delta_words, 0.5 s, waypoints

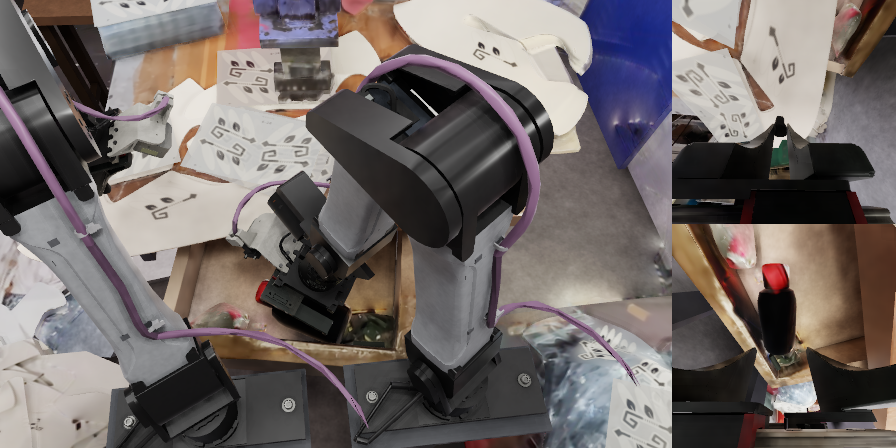R -21 738 284, -30 94 13, 42 0 91, 79. L -334 622 410, 21 98 2, 14 -1 -99, 19. Camera 699, 0 87 49, 100 0 0

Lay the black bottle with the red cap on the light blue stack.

R left 13 down 27 away 1 ccw 2 open 1 L right 0 tipaway 0 close 19
